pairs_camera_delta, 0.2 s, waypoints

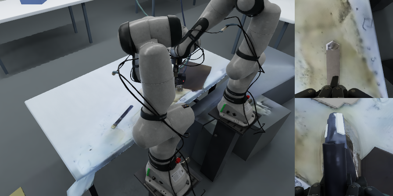R 192 -147 1418, 1 76 65, 12 -65 75, 33. L 73 26 1321, 2 74 68, 47 59 -66, 0. Camera 950, 0 -74 -68

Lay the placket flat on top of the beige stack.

R: position x=+0 y=+6 z=+4 rotation rx=+1.9 ry=+0.3 rz=+0.4 grip=-33 | L: position x=-6 y=+1 z=+5 rotation rx=-0.1 ry=-1.4 rz=+0.3 grip=+1
